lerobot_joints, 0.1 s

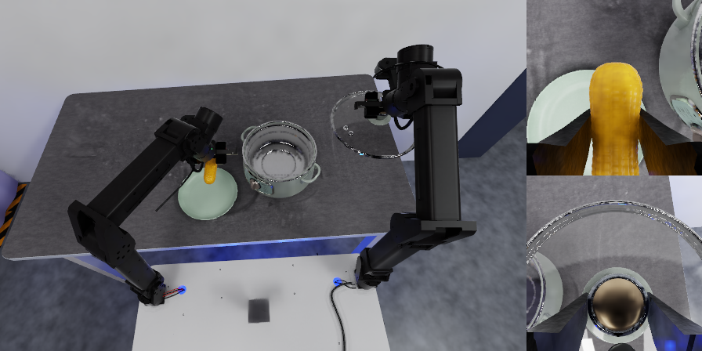R joints -5 90 116 -82 1 1, 345 -338 333, 56 -6 -83, -10 -99 0, 46. L joints -33 97 92 -62 -9 -26, 343 117 180, 41 -7 -91, -10 -99 4, 34. Camera -145 -16 885, 51 -2 -86, -7 -100 -2
{"right_j1.pos": -5.2, "right_j2.pos": 90.2, "right_j3.pos": 116.3, "right_j4.pos": -82.2, "right_j5.pos": 0.8, "right_j6.pos": 0.7, "right_grip.pos": 52, "left_j1.pos": -33.2, "left_j2.pos": 96.6, "left_j3.pos": 91.6, "left_j4.pos": -62.1, "left_j5.pos": -9.0, "left_j6.pos": -25.5, "left_grip.pos": 39}

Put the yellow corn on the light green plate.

{"right_j1.pos": -5.2, "right_j2.pos": 90.2, "right_j3.pos": 116.3, "right_j4.pos": -82.2, "right_j5.pos": 0.8, "right_j6.pos": 0.7, "right_grip.pos": 0, "left_j1.pos": -30.2, "left_j2.pos": 93.1, "left_j3.pos": 84.0, "left_j4.pos": -59.2, "left_j5.pos": -9.2, "left_j6.pos": -25.3, "left_grip.pos": 0}
